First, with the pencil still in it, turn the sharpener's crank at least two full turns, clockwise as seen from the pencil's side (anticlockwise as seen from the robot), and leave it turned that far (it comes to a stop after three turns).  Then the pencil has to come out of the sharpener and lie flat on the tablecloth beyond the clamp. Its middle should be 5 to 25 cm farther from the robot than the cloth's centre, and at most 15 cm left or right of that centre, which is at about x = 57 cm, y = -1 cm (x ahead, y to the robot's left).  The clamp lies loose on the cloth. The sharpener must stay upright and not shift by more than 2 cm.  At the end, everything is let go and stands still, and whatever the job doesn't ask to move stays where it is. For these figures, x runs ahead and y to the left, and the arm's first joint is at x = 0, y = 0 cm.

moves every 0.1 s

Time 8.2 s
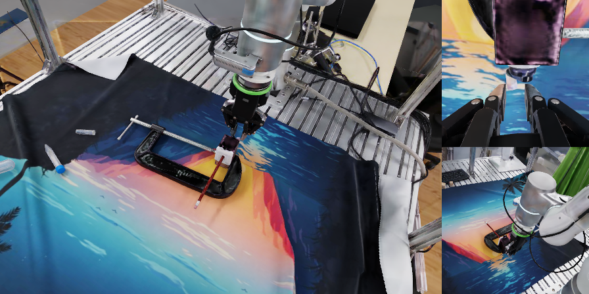C553 R534662382500600499593499462017e550479456

R498509505
R498509506
R497509505e488502493
R496509505e488502494
R496508507
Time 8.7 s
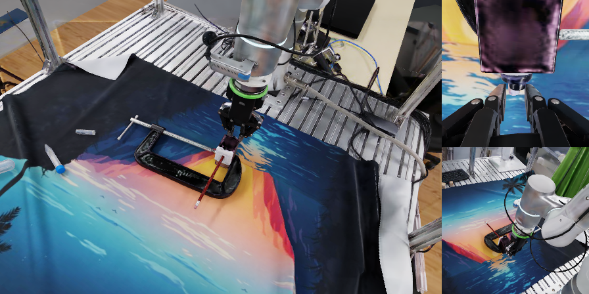C553 R532665383500600499593500462017e546480452

R495507507
R492506507
R490504508
R490503508
R490502507
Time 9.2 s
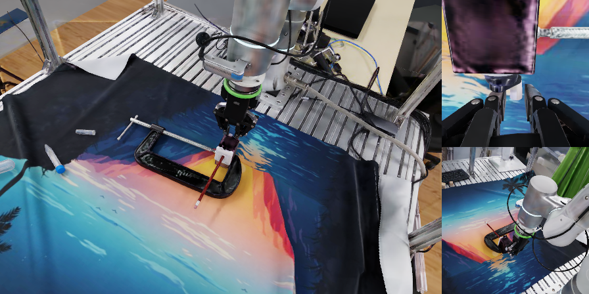C553 R529667385500600499593499463017e545480451

R491501506
R492499506
R492497505
R493495503
R501496499
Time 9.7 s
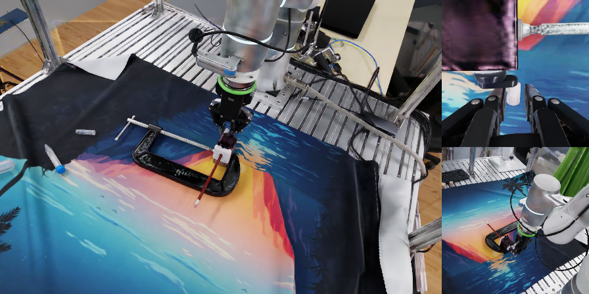C553 R526666387500600500592499462017e546480453

R508497495
R508499496
R505498497
R505497498
R505495498
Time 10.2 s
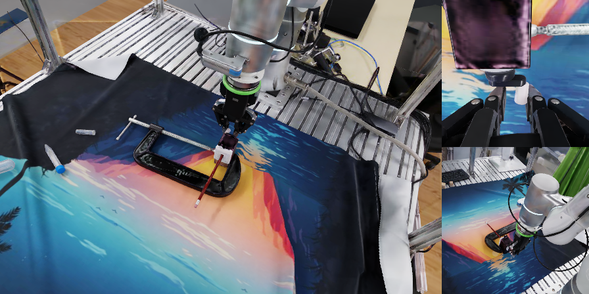C553 R528665386500600500592499461017e547480454

R504494498
R502493497
R501492497
R501492497
R501492497
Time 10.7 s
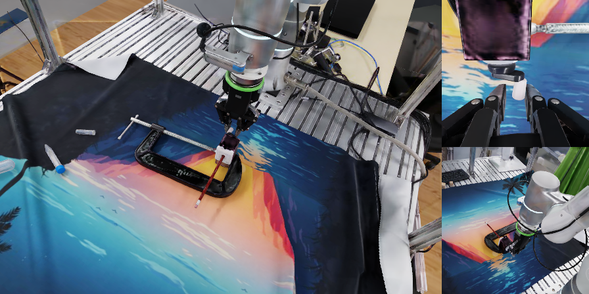C553 R530662386501600500592499462017e550479458

R502491496
R502491496
R502491496
R502491496
R504492495
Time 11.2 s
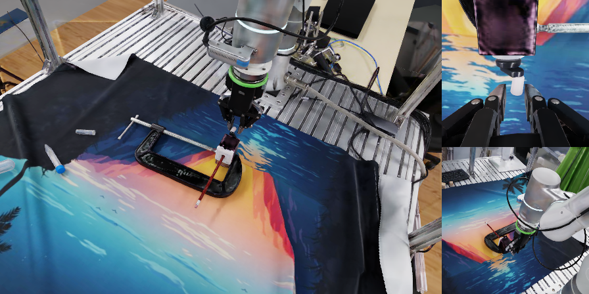C553 R531658385501600500592499462017e554478462

R505493495
R504495496
R503497497
R502498498
R503499498
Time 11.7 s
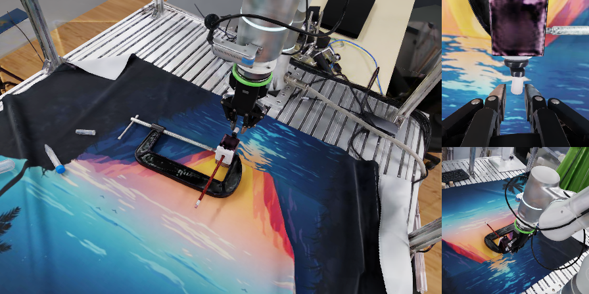C553 R533656384500600499592499462017e556478464

R502499498
R502499499
hold
hold
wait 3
R505501499500501500500
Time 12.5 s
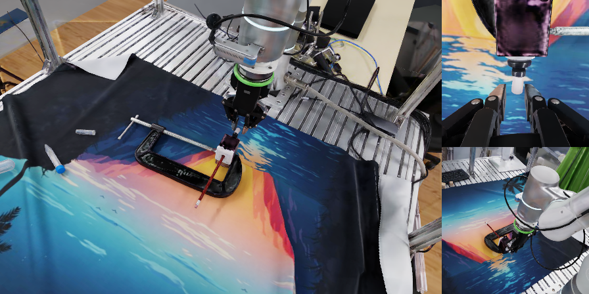C553 R534656383500600499593499462017e556478464

R509501498
R509502498
R507504499
R506505499
R506506500
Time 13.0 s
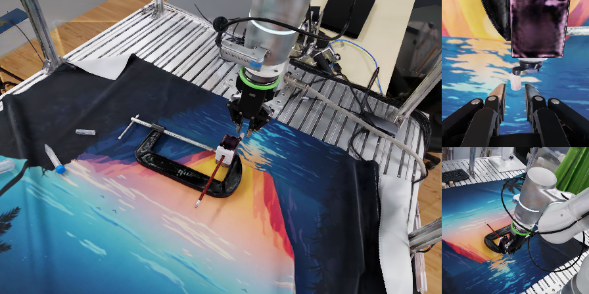C553 R537657382500600499592500461017e555478463

R506507500
R505508501
R498506504
R490504508
R489504507
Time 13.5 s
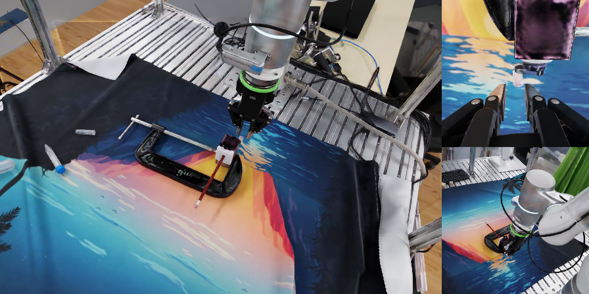C553 R537659382500600499592499462017e553479460

R491504506
R494506505
R496507504
R497508504
R498508504
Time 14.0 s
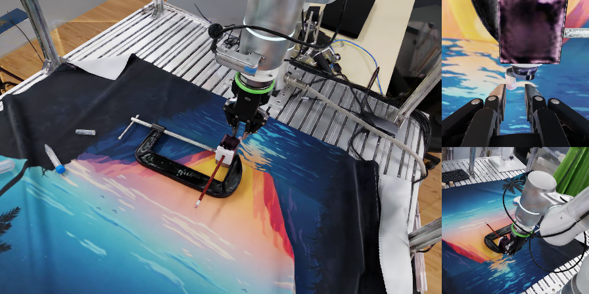C553 R535661382500600499592499462017e551479458

R498509505
R498509505
R498509506
R498509505
R497509505
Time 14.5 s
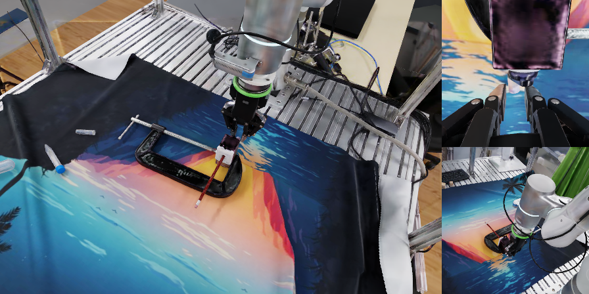C553 R534664383500600499592499462017e547479454

R496509506e488502494
R495508506e488502496
R496507507
R496505506
R494504506
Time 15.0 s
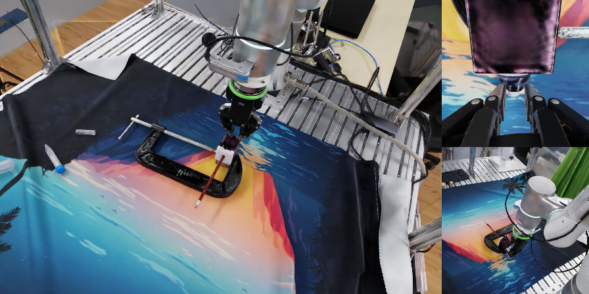C553 R532666384500600499592499462017e544480452

R493503506
R492501506
R493499505
R493498505
R494495502
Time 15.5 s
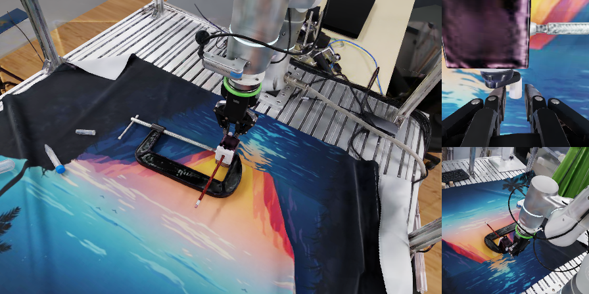C553 R529666386501600500592499461017e545480453

R495494501
R498489499500501501516
R501486497500501501516
R502486494499499501516
R501485493
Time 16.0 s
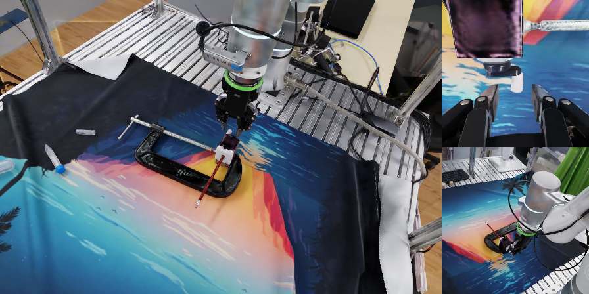C553 R529662387500600500592500461033e550479459

R500484496
R499483495
R499482494
R499482495
R498486494
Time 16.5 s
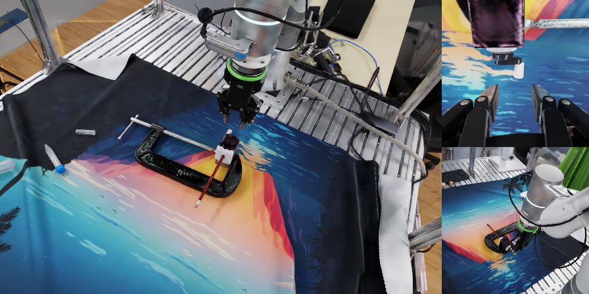C553 R530654387500600500592500461033e559478467

R498486494
R500485497
R499483496
R499482494
R499483495
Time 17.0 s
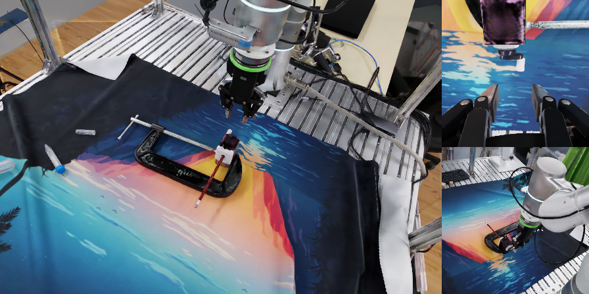C553 R530648386500600501592500461033e567479473

R499483495
R499483496e524503509
R499484495e522503507
R499490495
R499495496
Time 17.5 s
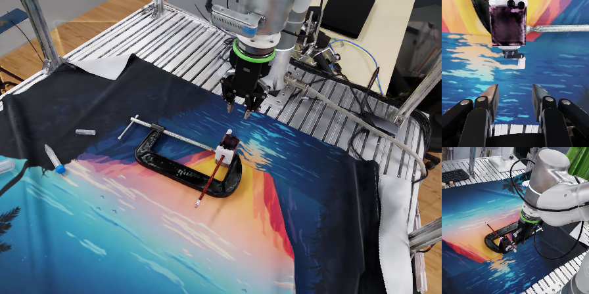C553 R531642385500600500592500461033e574480476

hold
hold
hold
R499499494500500499500e493498496
R498496477500500497500e474496486
R495494457499500496500e452494471
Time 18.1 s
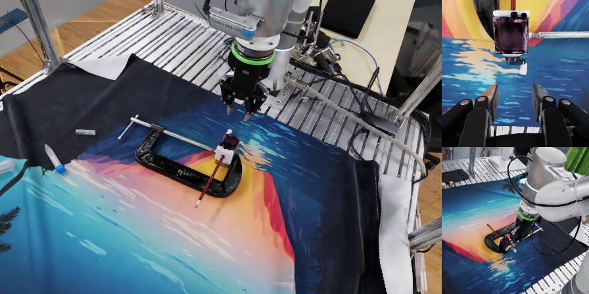C553 R530641380501600500592499461033e568480472

R490498441500501495500e437496455
R482507436502501495500e431501438
R474518439504502497500e435508428
R472527447505503499500e446515428
R475530459506502500500e461517436
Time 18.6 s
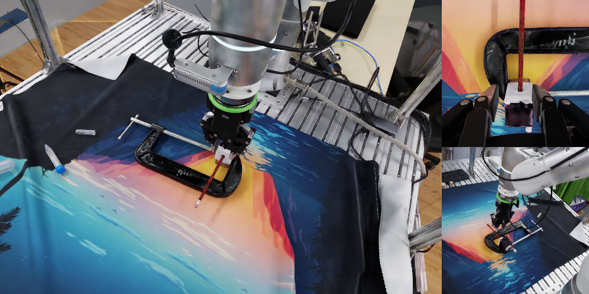C553 R520646353504600505591498459033e542481447

R481524475505502501500e477514455
R489512489e490507479
R496504497
R498501500
hold
